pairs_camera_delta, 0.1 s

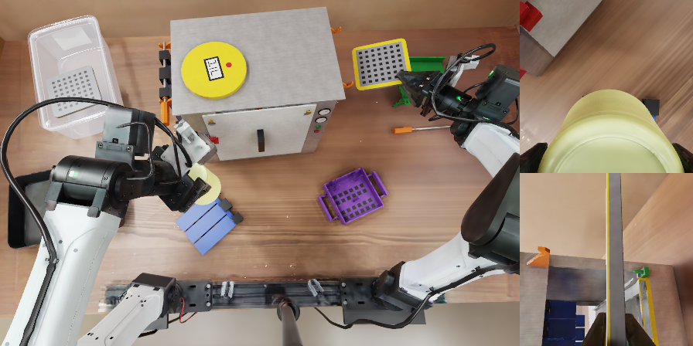R 329 -220 688, -68 -60 42, 30 29 91, 7. L -127 11 589, 38 1 92, 70 65 -30, 62. Camera 783, -1 -30 -96

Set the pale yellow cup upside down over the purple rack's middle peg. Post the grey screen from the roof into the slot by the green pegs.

R: position x=-11 y=+12 z=+27 rotation rx=+0.9 ry=+2.5 rz=-3.9 grip=-7 | L: position x=+24 y=+5 z=+1 rotation rx=-2.6 ry=-0.3 rz=-1.2 grip=-41
